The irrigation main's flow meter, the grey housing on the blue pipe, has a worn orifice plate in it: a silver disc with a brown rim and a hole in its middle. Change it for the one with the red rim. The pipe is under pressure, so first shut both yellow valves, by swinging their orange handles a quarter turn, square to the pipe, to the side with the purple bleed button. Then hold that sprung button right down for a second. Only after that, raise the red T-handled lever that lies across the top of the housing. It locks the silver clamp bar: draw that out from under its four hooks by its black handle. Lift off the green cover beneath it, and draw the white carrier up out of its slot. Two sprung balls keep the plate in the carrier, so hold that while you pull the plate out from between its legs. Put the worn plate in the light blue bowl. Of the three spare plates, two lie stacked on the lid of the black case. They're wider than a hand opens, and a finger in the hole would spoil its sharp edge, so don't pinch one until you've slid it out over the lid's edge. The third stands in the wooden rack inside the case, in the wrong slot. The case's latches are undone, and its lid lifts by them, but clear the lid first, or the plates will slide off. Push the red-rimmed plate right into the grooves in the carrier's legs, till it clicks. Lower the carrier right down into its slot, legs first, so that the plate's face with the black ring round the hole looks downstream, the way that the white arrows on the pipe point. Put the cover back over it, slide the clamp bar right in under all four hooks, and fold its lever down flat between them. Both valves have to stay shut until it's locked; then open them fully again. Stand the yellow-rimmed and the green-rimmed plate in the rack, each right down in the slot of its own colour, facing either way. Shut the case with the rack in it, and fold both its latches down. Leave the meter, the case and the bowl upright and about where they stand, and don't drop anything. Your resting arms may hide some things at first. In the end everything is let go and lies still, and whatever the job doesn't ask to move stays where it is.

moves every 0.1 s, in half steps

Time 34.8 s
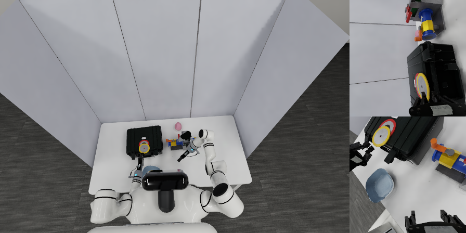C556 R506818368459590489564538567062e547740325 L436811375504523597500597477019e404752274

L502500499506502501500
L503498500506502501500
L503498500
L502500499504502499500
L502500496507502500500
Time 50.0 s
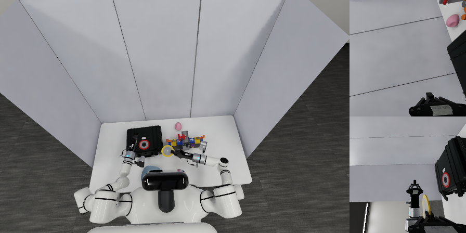C556 R487776364403500524500600501003e566752296 L428774399511504599484599498000e387741285

L419510562491470504500e511500542
L423514557490470503500e514500542
L425518553488470501500e515500544
L431522545486472501500e518498544
L437526539483472500500e516496543
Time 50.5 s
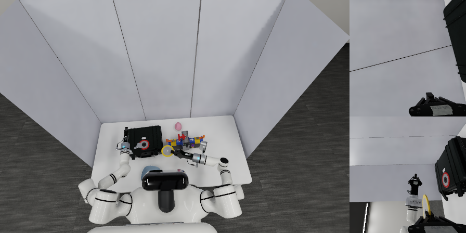C556 R487776364403500524500600501003e566752296 L407778412484515597483597482000e390741295

L445532533480474497500e519496543
L456536528479478495500e519494543
L465540520478480494500e521492542
L478542514477480492500e522492541
L490544510474484492500e524492539
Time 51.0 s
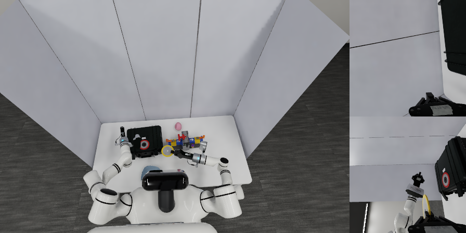C556 R487776364403500524500600501003e566752296 L397788418466535587492591460000e395739306

L504546505473488490500e523490538
L514548499473490487500e522490536
L528548497474492485500e523490535
L537544493474496485500e524488532
L547542490474500485500e522488531
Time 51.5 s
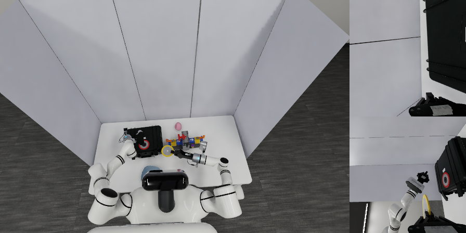C556 R487776364403500524500600501003e566752296 L402800417466559573504579438000e401736314

L553538488474500485500e523488528
L561534488475502483500e525490527
L567528486477504482500e522490523
L567526483480506483500e518490521
L567520483481506484500e517490520
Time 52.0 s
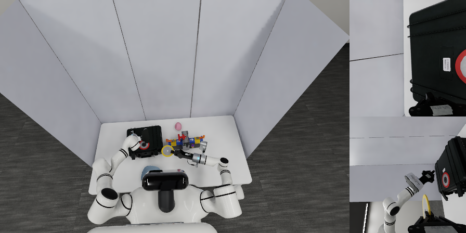C556 R487776364403500524500600501003e566752296 L417808413478577560512563423000e406733320

L564516483482508486500e517490517
L562510487487508485500e515492514
L555510487488506487500e514492512
L548508487490506490500e513494511
L539504489491506492500e510496507
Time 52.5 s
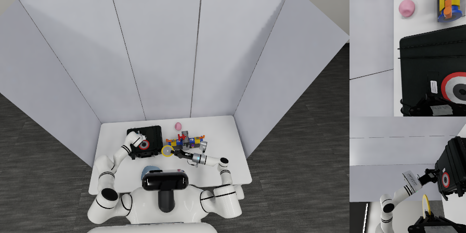C556 R487776364403500524500600501003e566752296 L431810410491585551513552416000e409731324

L528502492494504495500e508496507
L516502495e506496505
L508502497e504500502
L503502498
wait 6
L499506498499498498500
